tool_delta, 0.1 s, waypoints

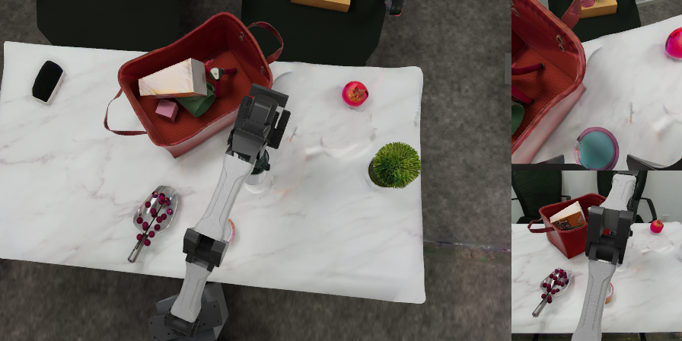R 13 1377 343, 18 83 52, 94 2 -35, 74. Camera 1534, 0 99 17, 100 0 0

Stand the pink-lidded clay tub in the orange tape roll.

R509503512497507501500
